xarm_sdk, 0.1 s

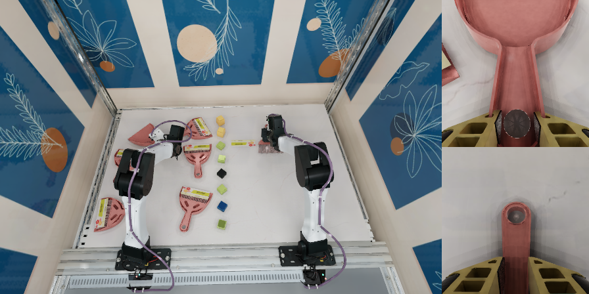R 561 -236 19, 71 -2 -70, -2 -100 1, 17. L 483 294 17, 49 54 -69, 73 -68 -2, 23. Camera -140 6 974, 55 0 -84, -2 -100 -1
right.set_servo_cartesian([560.8, -235.9, 18.8, 179.4, -45.2, -0.7])
right.set_gripper_position(158)
left.set_servo_cartesian([482.6, 294.2, 17.1, -178.6, -46.5, 45.7])
left.set_gripper_position(214)

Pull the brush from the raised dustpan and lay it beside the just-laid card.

right.set_servo_cartesian([561.8, -234.2, 20.7, 179.7, -45.6, -0.3])
right.set_gripper_position(0)
left.set_servo_cartesian([482.5, 294.2, 17.1, -178.5, -46.5, 45.7])
left.set_gripper_position(0)
